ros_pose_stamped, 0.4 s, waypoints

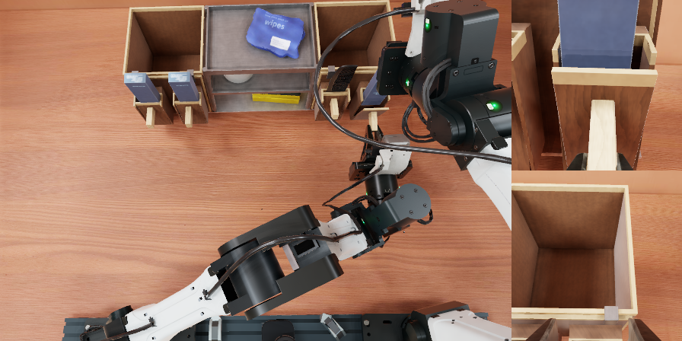R 419 -189 281, 79 0 -62, 0 -100 1, 34. L 366 -192 106, 100 2 -4, 2 -100 2, 11. Camera 65 27 783, 32 1 -95, -1 -100 -2
right_pose: {position: {x: 0.4191, y: -0.1893, z: 0.2807}, orientation: {x: 0.899, y: 0.004, z: 0.437, w: 0.005}}
right_gripper: {position: 0.0336}
left_pose: {position: {x: 0.3657, y: -0.1917, z: 0.1059}, orientation: {x: 0.722, y: 0.011, z: 0.691, w: 0.000}}
left_gripper: {position: 0.0110}

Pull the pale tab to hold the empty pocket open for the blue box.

right_pose: {position: {x: 0.4276, y: -0.1957, z: 0.2153}, orientation: {x: 0.895, y: 0.001, z: 0.446, w: 0.005}}
right_gripper: {position: 0.0000}
left_pose: {position: {x: 0.3630, y: -0.1941, z: 0.1060}, orientation: {x: 0.722, y: 0.008, z: 0.692, w: 0.005}}
left_gripper: {position: 0.0344}
